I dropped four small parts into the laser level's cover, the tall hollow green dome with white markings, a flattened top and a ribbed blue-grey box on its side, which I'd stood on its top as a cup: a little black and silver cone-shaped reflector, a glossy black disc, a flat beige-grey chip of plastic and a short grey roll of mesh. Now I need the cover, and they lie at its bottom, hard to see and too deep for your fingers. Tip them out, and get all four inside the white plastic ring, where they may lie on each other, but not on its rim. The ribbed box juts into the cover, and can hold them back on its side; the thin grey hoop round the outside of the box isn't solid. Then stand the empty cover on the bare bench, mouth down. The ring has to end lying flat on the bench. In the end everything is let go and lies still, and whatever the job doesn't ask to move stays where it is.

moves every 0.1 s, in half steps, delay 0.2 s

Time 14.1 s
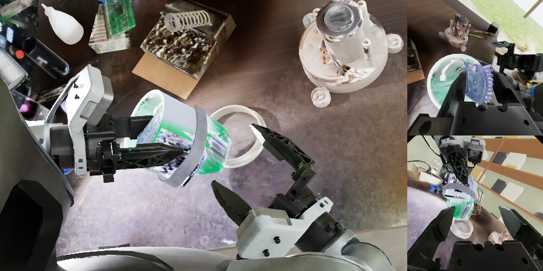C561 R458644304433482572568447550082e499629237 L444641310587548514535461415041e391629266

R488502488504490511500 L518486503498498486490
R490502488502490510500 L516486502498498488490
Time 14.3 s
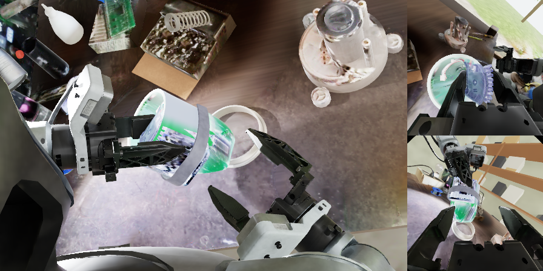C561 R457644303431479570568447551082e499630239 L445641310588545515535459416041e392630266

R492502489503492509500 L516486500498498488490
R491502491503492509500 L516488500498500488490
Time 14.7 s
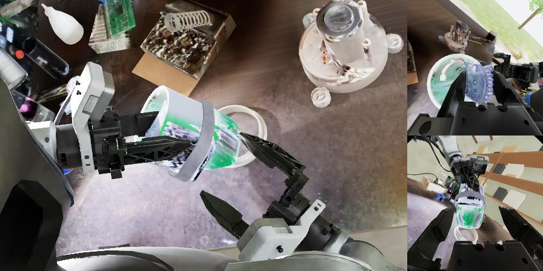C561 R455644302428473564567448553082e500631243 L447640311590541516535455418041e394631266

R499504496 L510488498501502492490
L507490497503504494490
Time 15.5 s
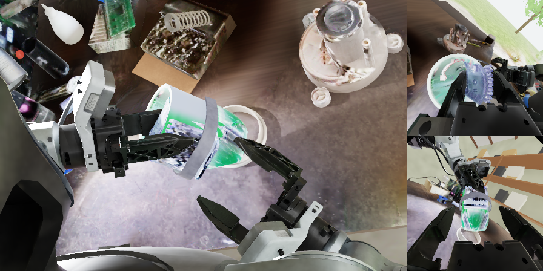C561 R454644301427471562567449555082e499632245 L448639311591538517534453419041e395632266

L502496498
hold
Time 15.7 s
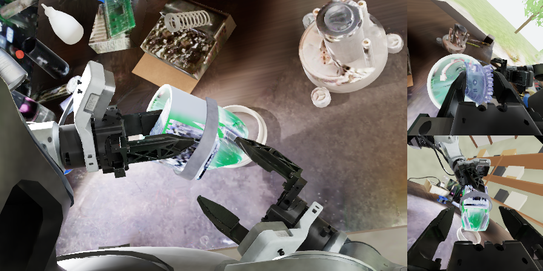C561 R454644301427470562567450554082e499632245 L448639311591537516534453418041e395632266

hold
hold
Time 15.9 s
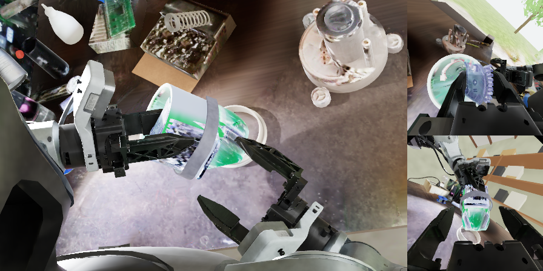C561 R454644301428470562567450554082e499632245 L448638311592537516533453418041e395632266

hold
R487496504504500501500
R476492509508500503500
R477496507508500501500
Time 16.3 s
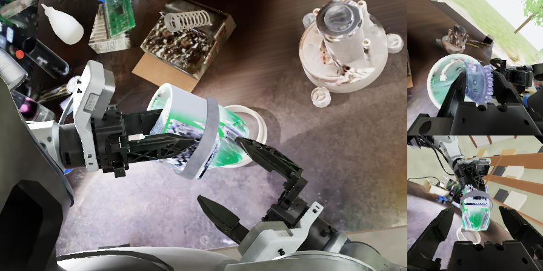C561 R454644301428470563568450554082e499632245 L448638311592537516533453418041e395632266

R482498509
R484498512
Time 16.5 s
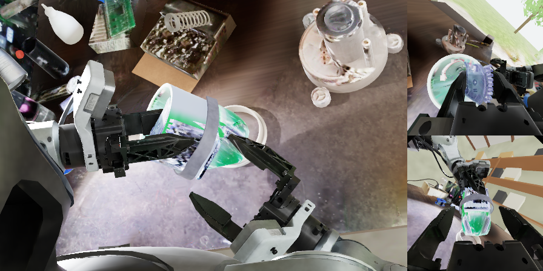C561 R452643302429467562569451553082e498632246 L448638311592537516533453418041e395632266

R484494514
R486490514
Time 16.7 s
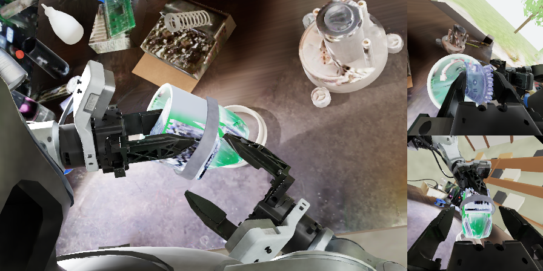C561 R451643302429467562569450552082e497632246 L448638311592537516533453418041e395632266

R486492512
R486492512e503500507
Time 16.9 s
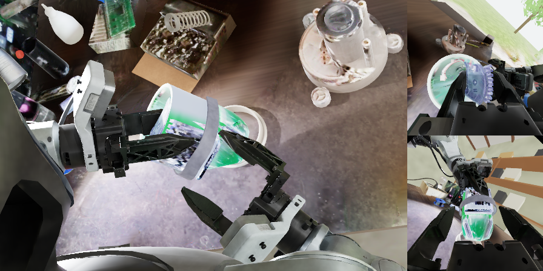C561 R450643303429467562569450552082e496633247 L448638311592537516533453418041e395632266

R486490512e505500507
R489490508
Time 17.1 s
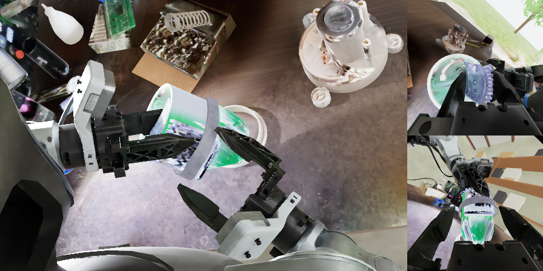C561 R449642304429467562569450552082e496633247 L448638311592537516533453418041e395632266

R493492507
R497496504
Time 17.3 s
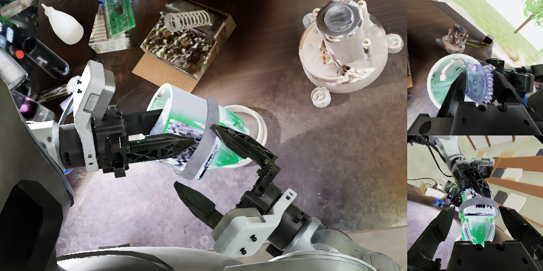C561 R448642305429467562569450552082e496633247 L448638311592537516533453418041e395632266

R498496502
R498496502
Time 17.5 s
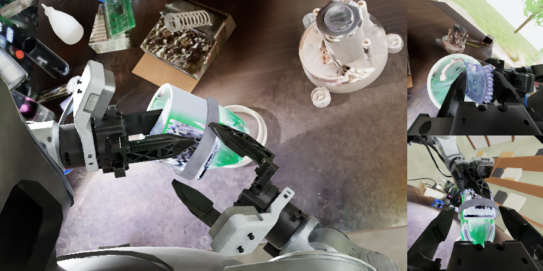C561 R447642305429467563569450552082e496633247 L448638311592537516533453418041e395632266

R498496502
R498496502
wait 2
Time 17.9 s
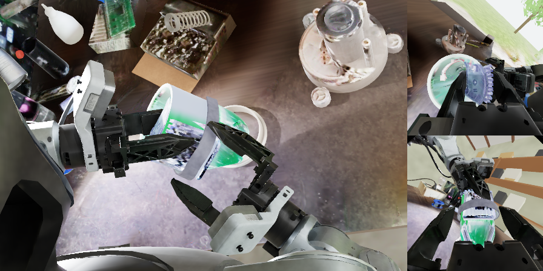C561 R447641306429467562569450552082e496633248 L448638311592537516533453418041e395632266

hold
R500500500500500498460
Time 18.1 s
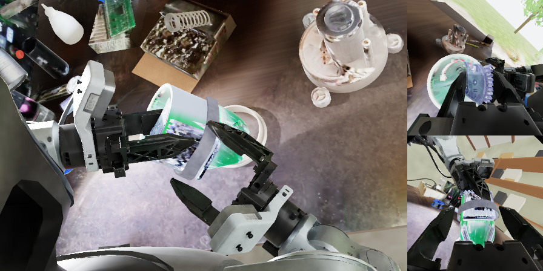C561 R447641306429467562569449552082e496633248 L448638311592537516533453418041e395632266

R500500500500500500460
R500500500500500500460
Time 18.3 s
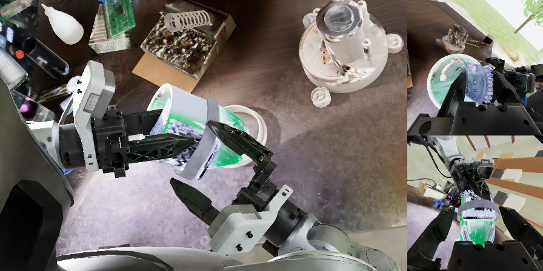C561 R447641306429467562569449552074e496633248 L448638311592537516533453418041e395632266

R498504498498498500460
R498504498498498500460
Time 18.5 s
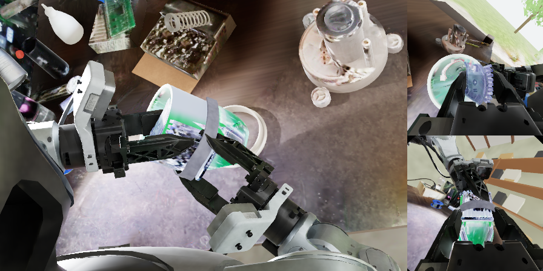C561 R447641306429466562569449551050e496633248 L448639311591537516533453418041e395632266

R498502498498498500460
hold
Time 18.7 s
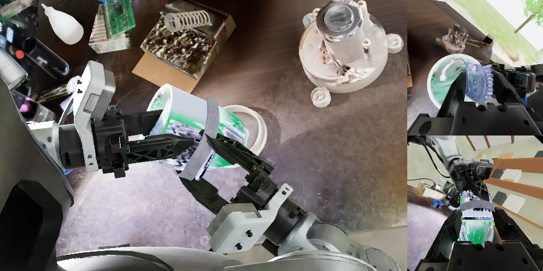C561 R447641306429467562569449551050e496633248 L448639311591537516533453418041e395632266

hold
hold
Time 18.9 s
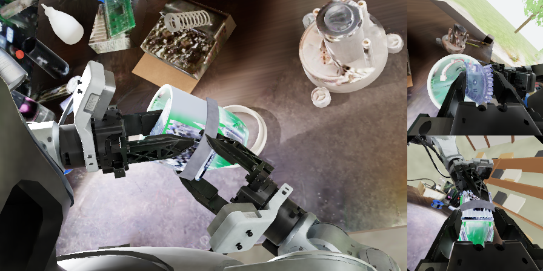C561 R447641306429467562569449552050e496633248 L448639311591537516534453418041e395632266

hold
L502500502500500498522
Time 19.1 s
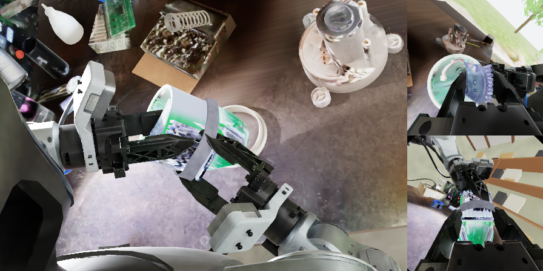C561 R447641306429467562569449552050e496633248 L448639311591537516534453418041e395632266

L502500500500500498522
L500502500500500500517
R502492502 L496508501
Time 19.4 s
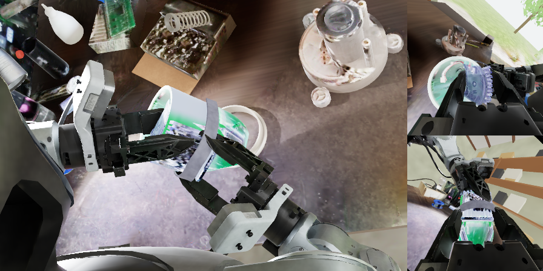C561 R447642306428468562568449553050e496633248 L449638311592536516532454417051e395632266

R502492502 L496508501
R502494502 L496508499
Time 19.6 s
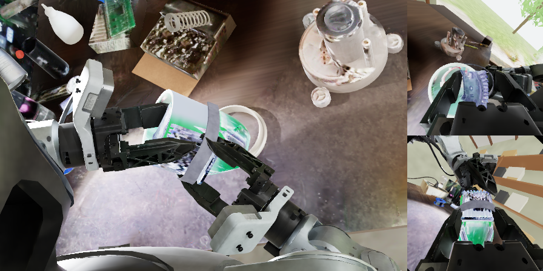C561 R447642305428469562567449554050e496633247 L449637311592535516531454417061e396632266

R500496502 L498506500
L472488498
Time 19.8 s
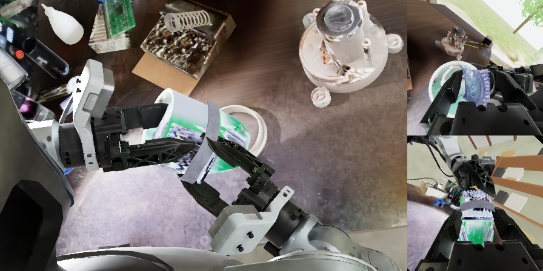C561 R447642305428468562568449553050e496633248 L449638311592535516532454417061e396632266

L448472496
L432454496
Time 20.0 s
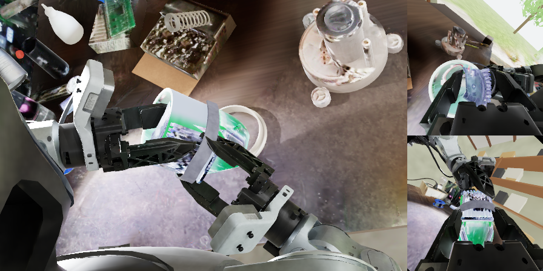C561 R447642305428468562568449553050e496633248 L448638311592536516533454418061e395631266

L452462497
R512502504496492499490 L463496478493500503500
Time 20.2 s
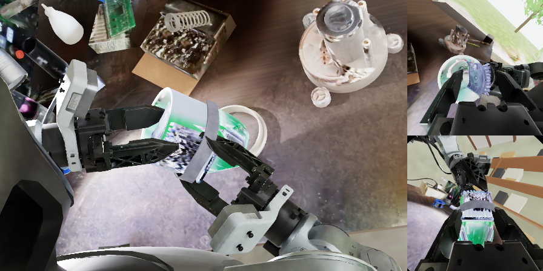C561 R447641306428468561568449553050e496633248 L443636310591538516533454418061e392630266

R525504506490484498490 L468528459487502508500
R537504510486480502490 L463544448482502513500
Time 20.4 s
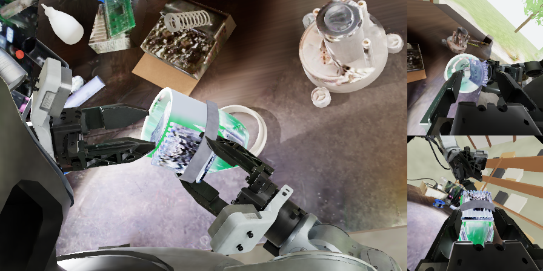C561 R447642305427468561567449554050e497633248 L438633310591538516534453418061e389628265

R529500509487486504490 L477526466491502509500
R532502513482484501490 L490508488
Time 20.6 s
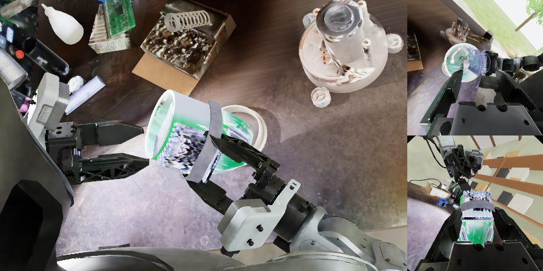C561 R449642306423471557563450559050e500632250 L435637305590542513535449421061e387627261

R542506517476478496490 L496500501
R549508524469476491490 L495500503e490490497
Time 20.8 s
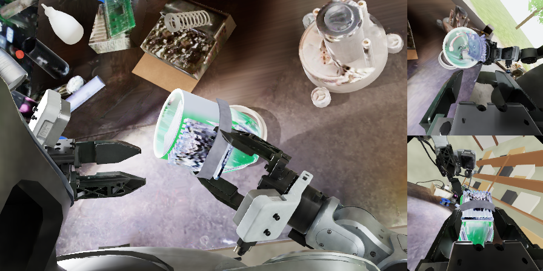C561 R451643306420473554559452565050e503631253 L434639302589544510535447423061e385626259

R547508525463480490490 L495500503e488490496
R541508524461484488490
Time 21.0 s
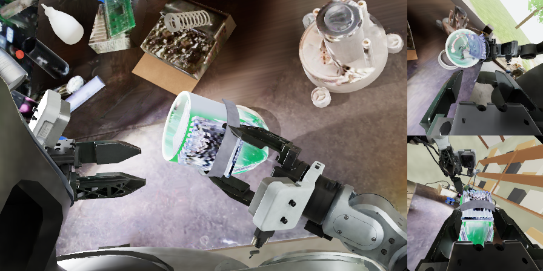C561 R455643307415479548552455573050e508629256 L434639302589545511535448422061e385626258

R535502524464484486490
R531504525464486482490
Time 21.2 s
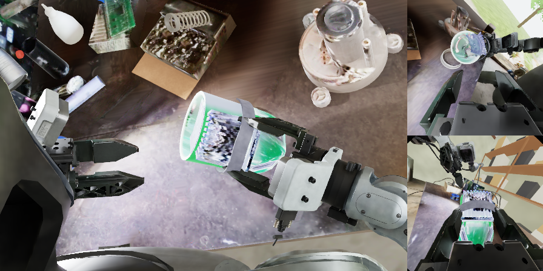C561 R459645309411489544544462581050e514626259 L433639302589545511536448422061e384625258

R531504525463488480490
R529502525463492478490
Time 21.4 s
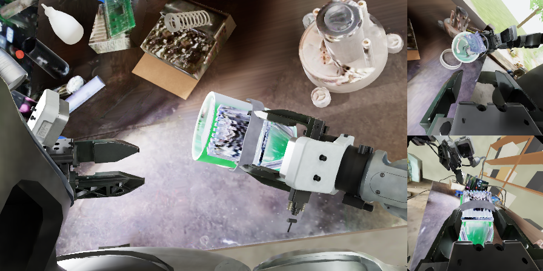C561 R462646310408499539538469587050e518622261 L433639302589545511536448422061e384625258

R527500524467494479490
R517498519478496484490
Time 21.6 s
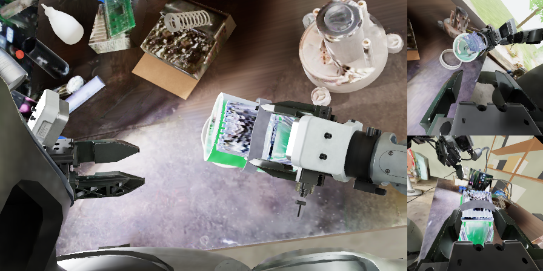C561 R464647312407509535532477592050e522618263 L433639302589544511535448422061e384625258

R515498519482496485490
R517496519482498485490
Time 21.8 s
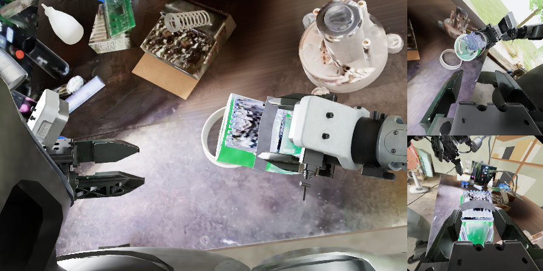C561 R466647313407519531528484595050e524614265 L433639302589544511536448422061e384625258

R519496521482498483490
R514494516488500488490
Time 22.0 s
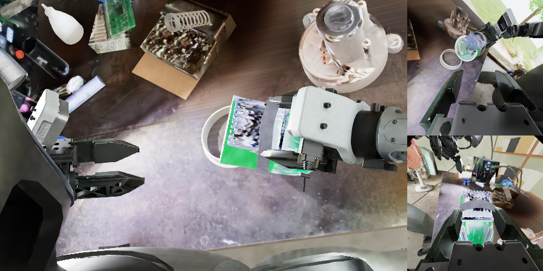C561 R467648313407525528526489596050e525612266 L433639302589545511536448422061e384625258

R514494516490500488490
R516494517488500488490
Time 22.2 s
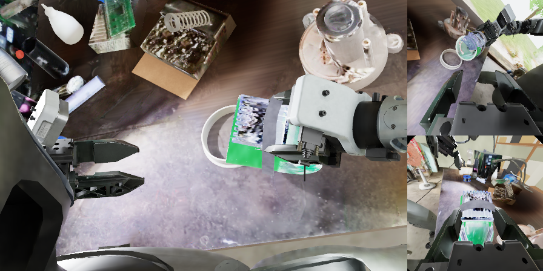C561 R468649314408530525524493597050e526610267 L433639302589545511536448422061e384625258

R517492519488500486490
R517492519486500486490
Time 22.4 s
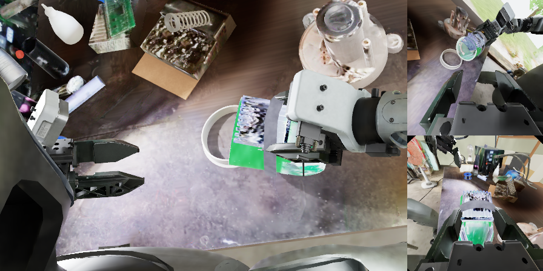C561 R468649314409534523523497597050e527608268 L433639302589545511536448422061e384625258

R514492516492500489490 Le492492499
R510490516497502495490 Le492492499
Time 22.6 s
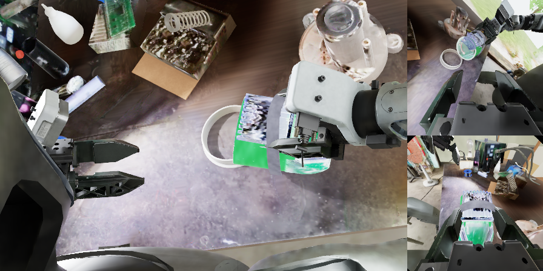C561 R469649315410539521523500597050e527607269 L433639302589545511536448422061e384625258

R510488514
R510486516
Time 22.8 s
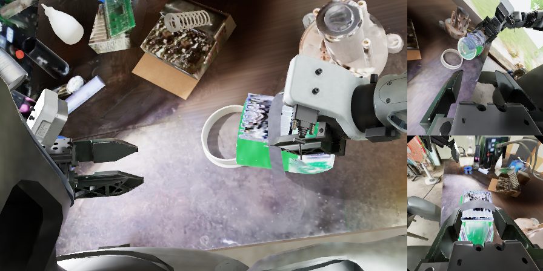C561 R469650315411543519522503598050e527606270 L433639303589545511536449422061e383624258

R510486516
R510486516
